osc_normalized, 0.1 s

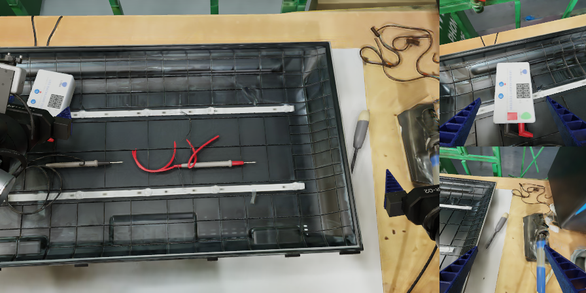R 434 -321 161, 77 21 -60, 26 -96 0, 103. L 493 348 113, 71 -2 -70, -7 -100 -5, 101. Camera 142 -21 1063, 31 4 -95, 11 -99 0

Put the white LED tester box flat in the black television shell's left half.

[0.000, 0.000, 0.000, 0.000, 0.000, 0.000, -1.00, -0.025, -0.001, 0.031, -0.003, 0.005, 0.002, -1.00]
